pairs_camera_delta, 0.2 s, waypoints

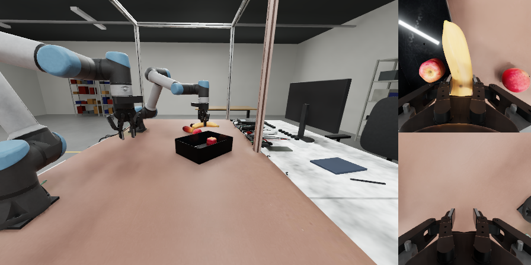R -294 7 641, 0 96 26, -73 18 -66, 35. L 32 -63 1148, 0 97 26, -48 -23 85, 34. Camera 400, 1 -96 -26

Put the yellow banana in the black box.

R: position x=+0 y=+0 z=+0 | L: position x=-8 y=+26 z=-72 rotation rx=+0.2 ry=+0.6 rz=+0.9 grip=-34
